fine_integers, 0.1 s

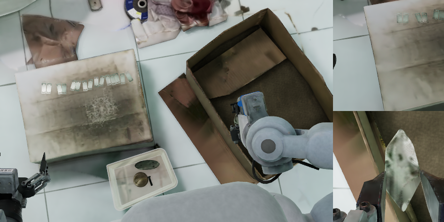R 245 -196 188, 23 -1 -97, 5 -100 2, 30. L 274 326 260, 81 -15 -56, -19 -98 0, 101. Camera 103 22 1440, 17 -3 -98, -19 -98 0
24461,-19559,18838,31042,824,3636,2956,27357,32570,26039,26917,-2554,14246,10140

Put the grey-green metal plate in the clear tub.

22751,-12844,18128,31231,1890,3244,1838,27344,32565,26028,26915,-2558,14246,10140
